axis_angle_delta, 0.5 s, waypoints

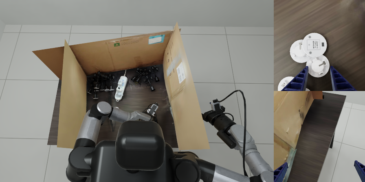R 331 -413 231, 74 32 -59, 37 -93 -4, 103. L 305 -106 17, 40 -24 -88, -51 -86 0, 37. Camera 40 -24 1305, 34 2 -94, 2 -100 -1

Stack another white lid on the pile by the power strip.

left position: 0.2 0.1 0.0; rotation: 0.10 -0.68 0.73 0.7; gripper: 0.9
